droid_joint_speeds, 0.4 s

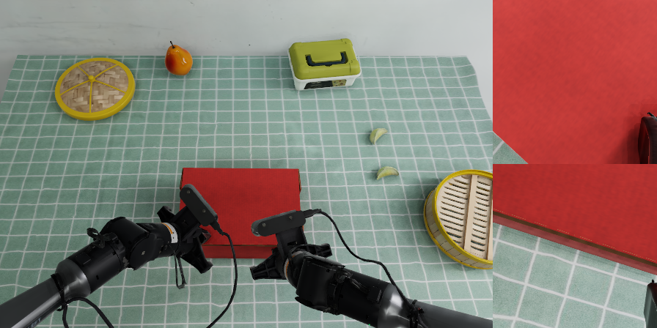R joints 63 78 -50 -24 50 59, 192 -74 127, 41 13 -90, 29 -96 -1, 0. L joints -39 75 -44 -12 33 21, 230 79 117, 30 -40 -86, -79 -62 1, 0. Camera 0 -3 851, 47 0 -88, 0 -100 0

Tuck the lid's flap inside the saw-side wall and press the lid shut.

[0.02, -0.01, 0.00, 0.00, 0.02, 0.01, 1.00, 0.00, 0.00, 0.01, 0.00, -0.01, 0.02, 1.00]
